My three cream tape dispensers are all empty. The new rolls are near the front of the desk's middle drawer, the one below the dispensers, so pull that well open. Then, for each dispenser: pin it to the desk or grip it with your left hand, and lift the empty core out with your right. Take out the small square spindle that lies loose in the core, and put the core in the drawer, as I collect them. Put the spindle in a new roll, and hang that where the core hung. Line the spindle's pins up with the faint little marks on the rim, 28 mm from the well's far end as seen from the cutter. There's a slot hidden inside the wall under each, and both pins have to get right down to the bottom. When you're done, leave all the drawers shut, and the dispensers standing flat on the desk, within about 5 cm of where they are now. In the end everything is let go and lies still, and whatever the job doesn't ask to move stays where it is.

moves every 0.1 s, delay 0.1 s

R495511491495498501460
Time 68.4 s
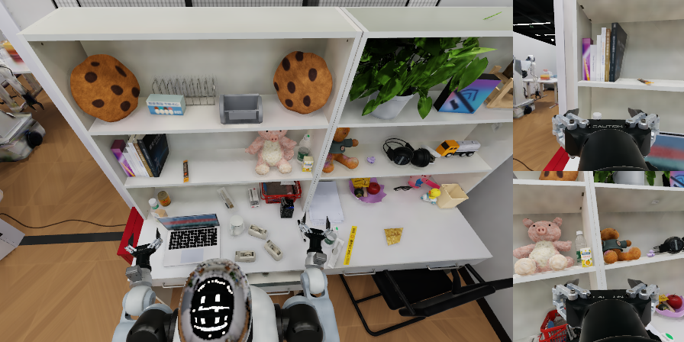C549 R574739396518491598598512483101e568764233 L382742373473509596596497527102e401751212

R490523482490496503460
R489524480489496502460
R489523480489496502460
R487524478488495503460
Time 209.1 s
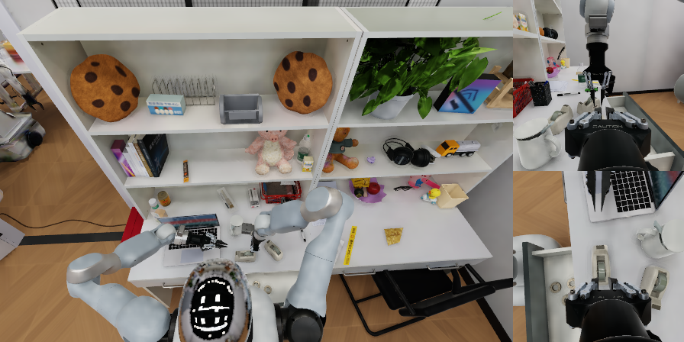C549 R499799372479598502508500600017e564654349 L469783372596526494494500400011e356717313

R518502477498517505500
R519506476497518505500e528504485
R518505476497518505500e527504484
R519505477498518505500
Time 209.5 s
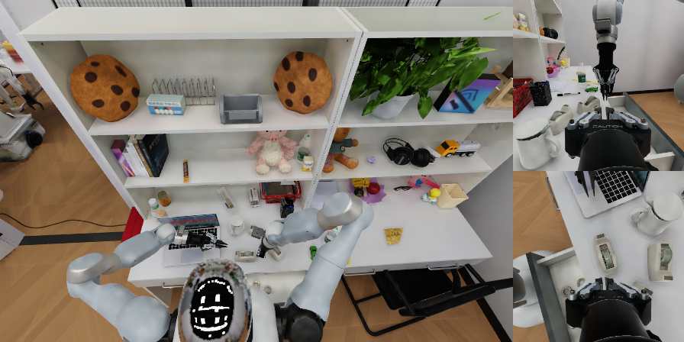C549 R506799365474596506533503594008e578655343 L469783372596526494494500400011e356717313

R518506476498518505500
R518506476497519505500
R517505476497519506500
R517505477498518506500
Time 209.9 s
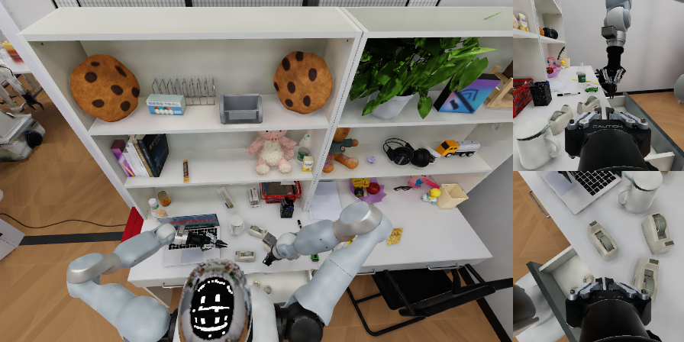C549 R514802358469595511556509582008e590659335 L469783372596526494494500400011e356717313

R517506476498518505500
R517506476497519505500
R515506476497519506500e533520463
R515506476498519506500e532522460
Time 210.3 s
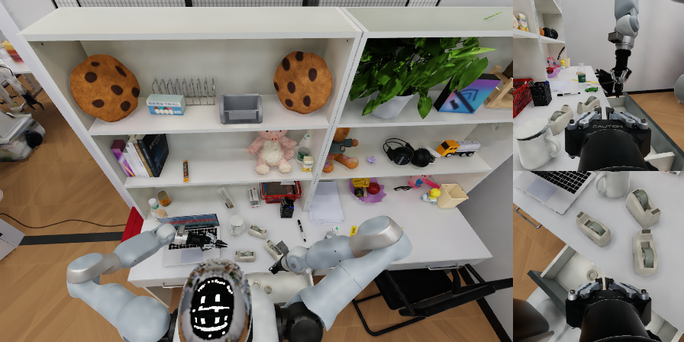C549 R522804350466593517575516564008e603665324 L469783372596526494494500400011e356717313

R514507475498519506500
R515509471498516505500
R516510468498513504500
R516511466498512504500
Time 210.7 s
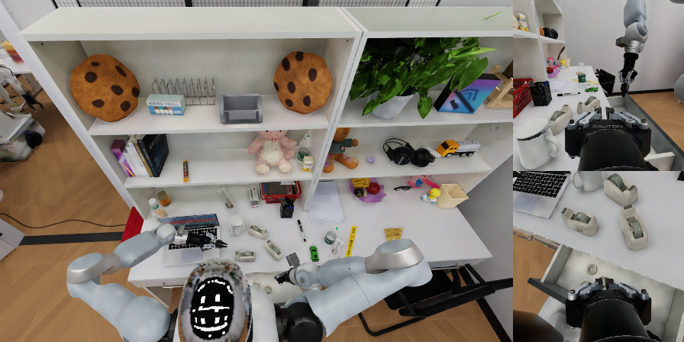C549 R529808341465590524587522544008e613671310 L469783372596526494494500400011e356717313

R510507477498508502500
R509508475498507502500
R510509473499510503500
R514513463497512503500
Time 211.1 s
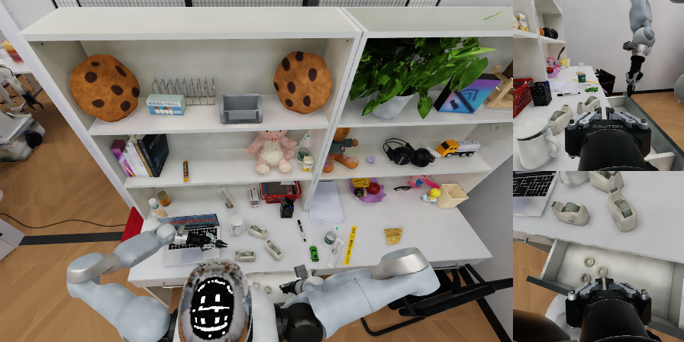C549 R534811331465589528591526532008e616672305 L469783372596526494494500400011e356717313

R508508476498507502500
R509509475498507502500
R511510473499510504500
R515515463498512504500
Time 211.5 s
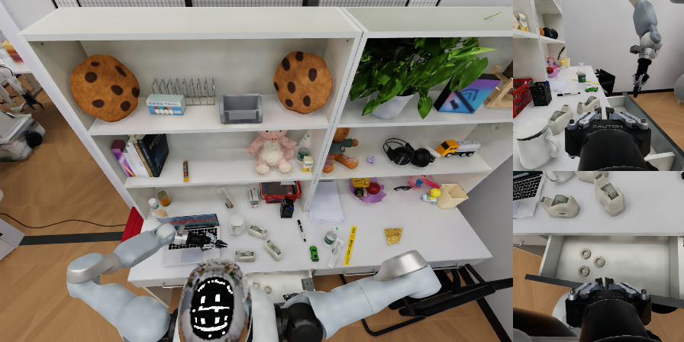C549 R539815322465588531593530520008e617675303 L469783372596526494494500400011e356717313

R511511475498508501500e505511490
R508518482498505501500
R505522490500504501500
R507525489499504501500
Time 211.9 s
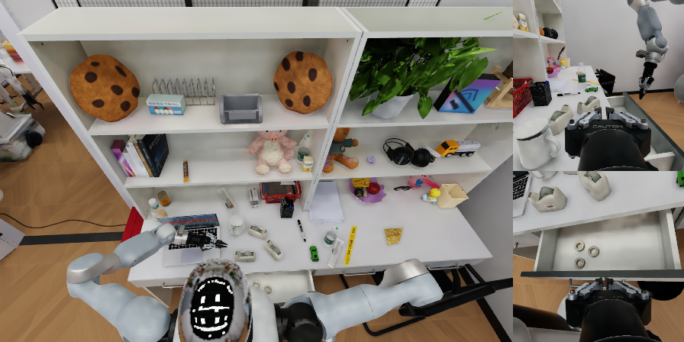C549 R543821313466588533594533510008e619680299 L469783372596526494494500400011e356717313

R504515493
R502512499
R500513501
R500513502
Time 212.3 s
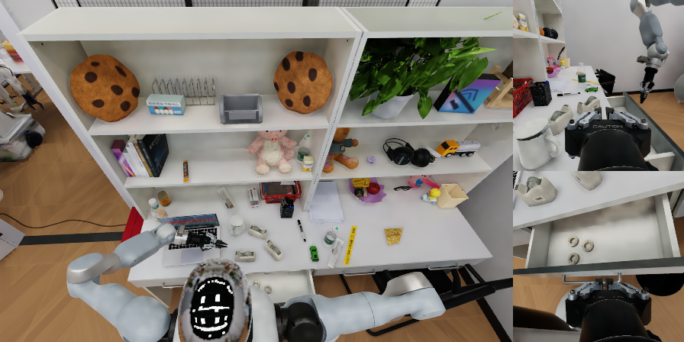C549 R544827310466588533594534507008e622688292 L469783372596526494494500400011e356717313

R501511502
R500508502
R500508502
R500507502
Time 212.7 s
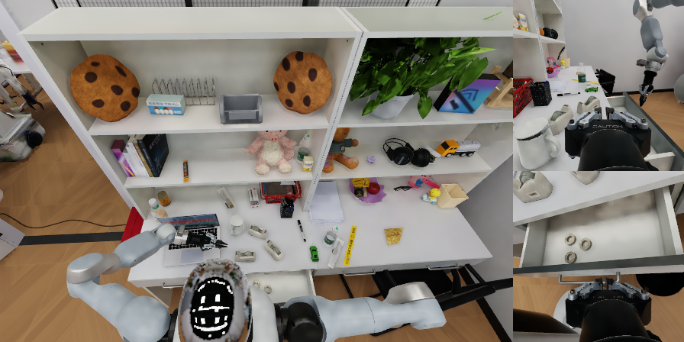C549 R544832311466588533594534507008e623692287 L469783372596526494494500400011e356717313

R500507502
R500506503
R500504503
R500501503
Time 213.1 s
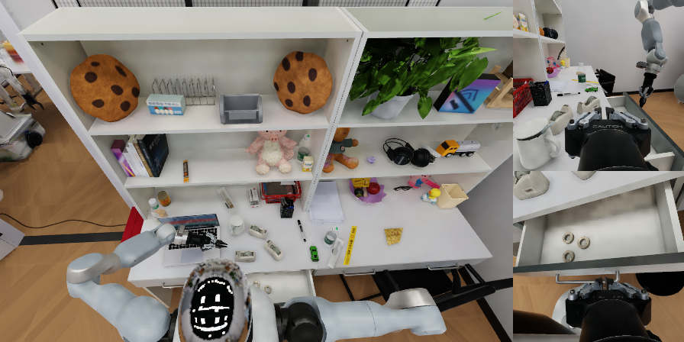C549 R544834311466588533594534507008e623695284 L469783372596526494494500400011e356717313

R499500502
R499499502
R499499502
R499499502
R499499502
hold
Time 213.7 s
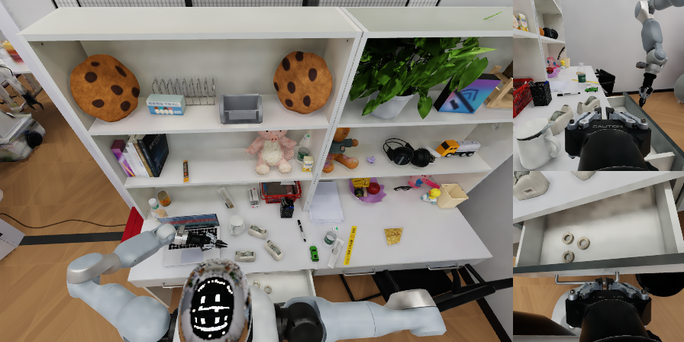C549 R544834311466588533594534507008e623695283 L469783372596526494494500400011e356717313

hold
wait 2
R499500508
R499500516
R499499529
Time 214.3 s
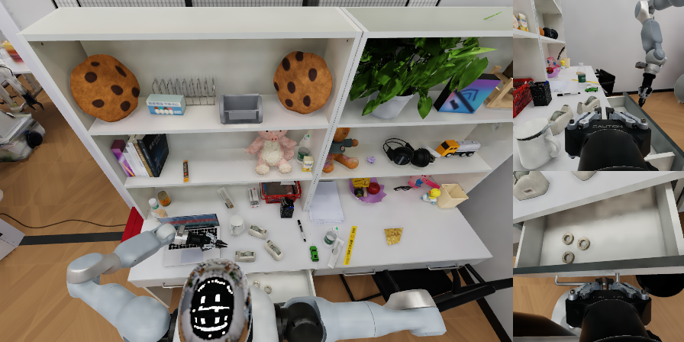C549 R544834313466588533594534507008e623696283 L469783372596526494494500400011e356717313

R500500536
R501498532
R501497536504501500500
R500500536
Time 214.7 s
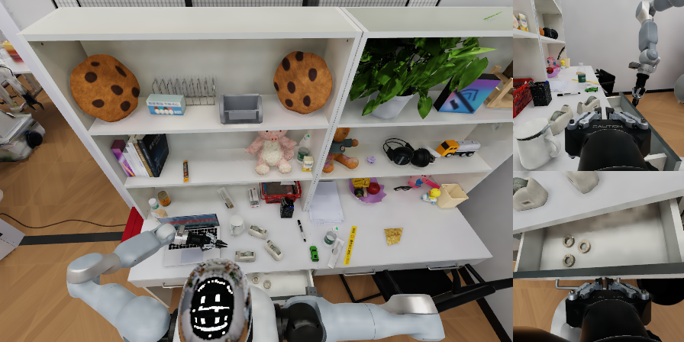C549 R543834322465588532594534507008e623698281 L469783372596526494494500400011e356717313

R501499533
R502497540503502499500
R502499540
R502498535
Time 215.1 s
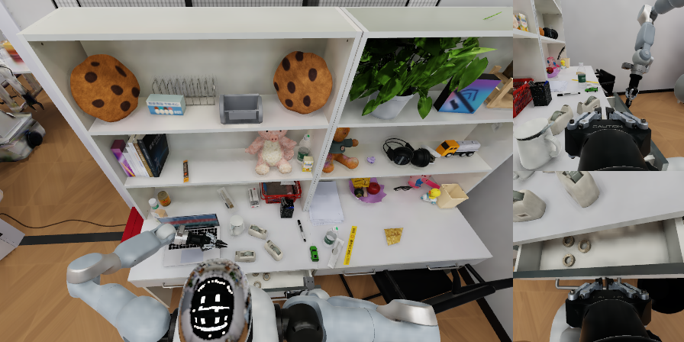C549 R542835333466589531594534507008e623705277 L469783372596526494494500400011e356717313

R503497536
R502499532
R502499531
R502498527
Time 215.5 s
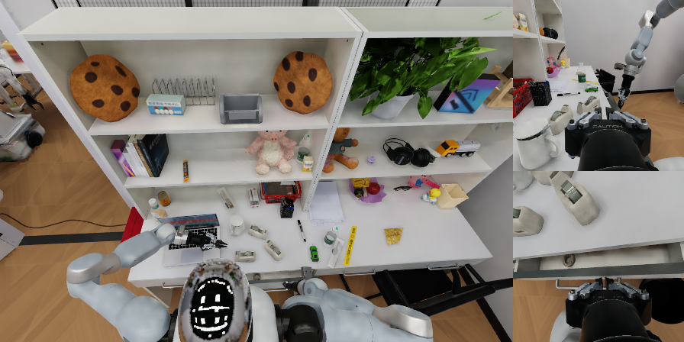C549 R541835344466588532594534507008e621713273 L469783372596526494494500400011e356717313

R503498522
R502499518
R502499516
R503499512
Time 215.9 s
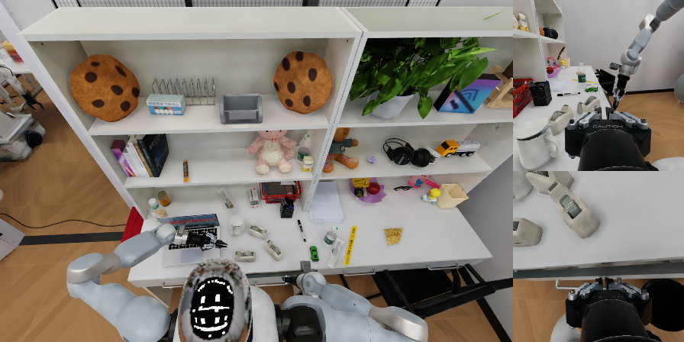C549 R541835350466588532594534507008e620718272 L469783372596526494494500400011e356717313

R503499510
R502500510
R502500512
R502499512
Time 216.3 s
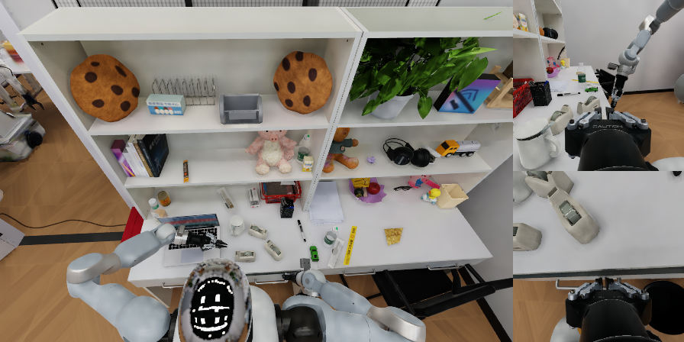C549 R541834353466588533594534507008e619721272 L469783372596526494494500400011e356717313

R502499509
R502500506
R502500503
R502500502
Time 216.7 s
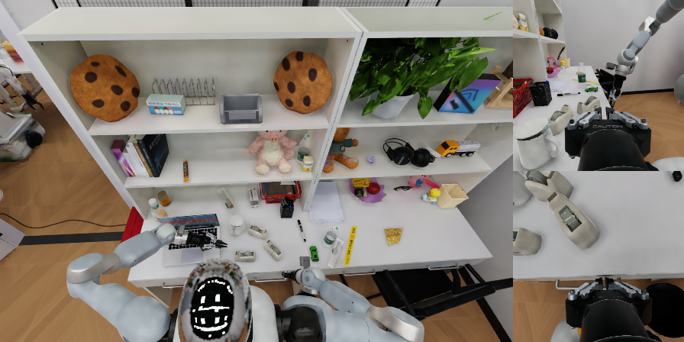C549 R540834355466588533594534507008e619722272 L469783372596526494494500400011e356717313

R502501502
R502501502
R502500502
R502500502
R501500502
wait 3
R501490490 L500500500500500500540
R501482481 L500500500500500500540
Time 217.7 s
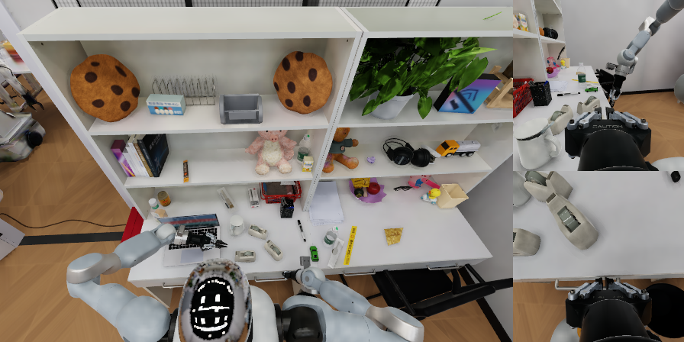C549 R541834356466588534594534506008e619721273 L469783372596526494494500400015e356717313

R498480475 L500500500500500500540
R495490479 L500500500500500500521
R495492482498498501540 L500500500500500500509
R496492483498499501540
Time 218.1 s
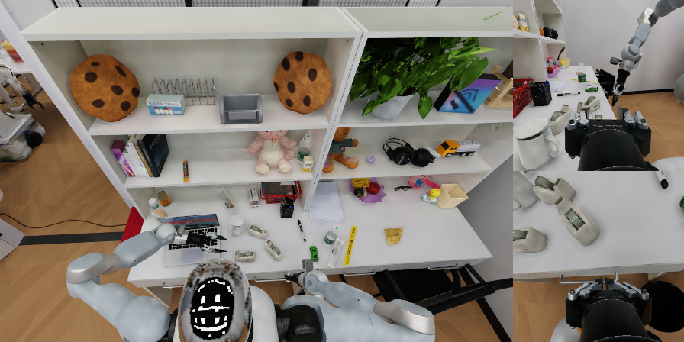C549 R543828350467588535594533506012e622708276 L469783372596526494494500400059e356717313

R496491483498499501540
R495493484499499501523
R496495486499499500512
R496497485
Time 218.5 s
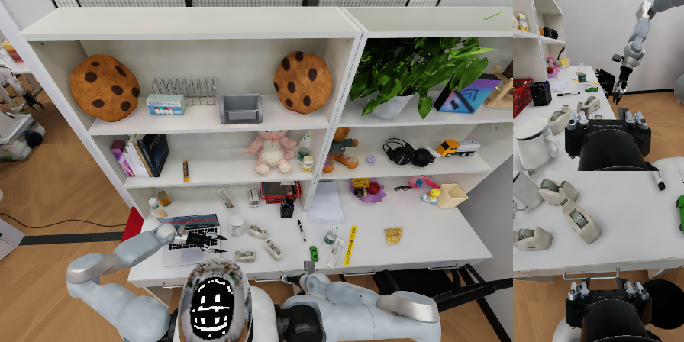C549 R543824347467587536594533506057e623699281 L469783372596526494494500400059e356717313

R496497486
R497497486
R496496485
R496498488
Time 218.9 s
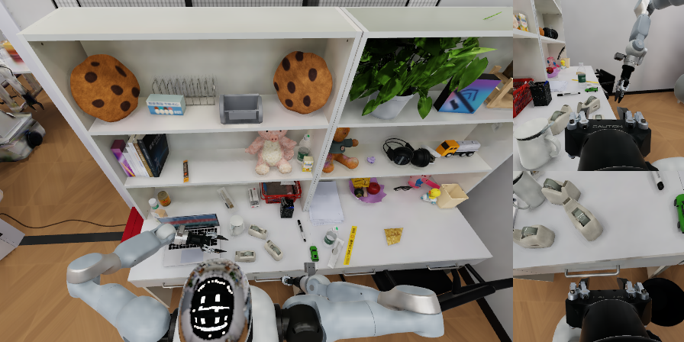C549 R543822345467587536594533506059e623694284 L469783372596526494494500400059e356717313

R496501490
R497502492
R497502492
R497502492
R497502492
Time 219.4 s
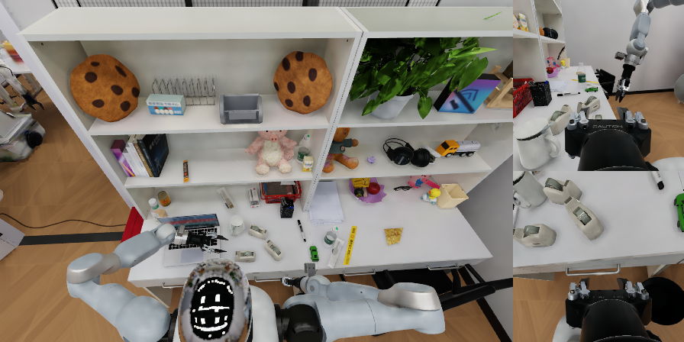C549 R543821344467588535594533507059e623691286 L469783372596526494494500400059e356717313

R497501495
R498500497
R499500498
hold
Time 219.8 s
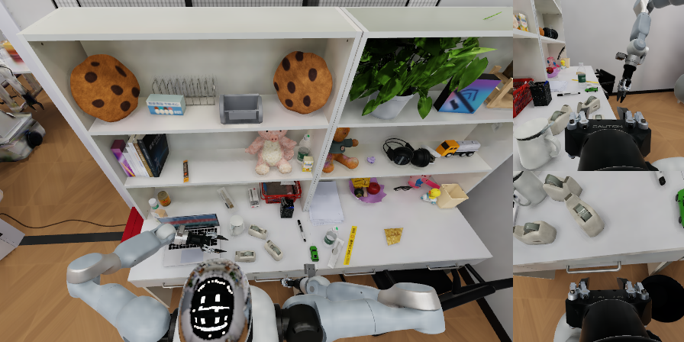C549 R542822343467588534594533506059e623691286 L469783372596526494494500400059e356717313

hold
hold
hold
hold
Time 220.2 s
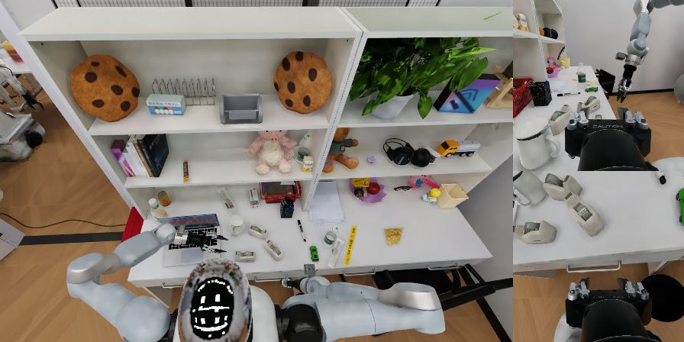C549 R542822342466588534594533506059e623691286 L469783372596526494494500400059e356717313

hold
hold
hold
hold
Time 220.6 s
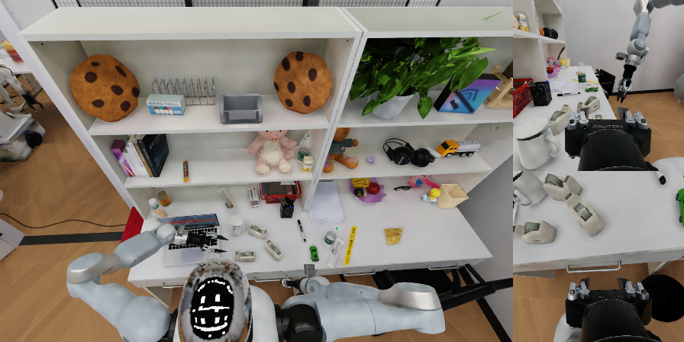C549 R542822342466588534594533506059e623691286 L469783372596526494494500400059e356717313

hold
hold
hold
hold
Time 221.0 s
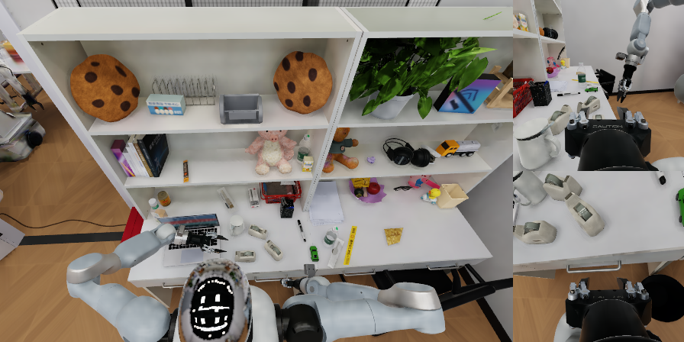C549 R542822342466588534594533506059e623691286 L469783372596526494494500400059e356717313

done
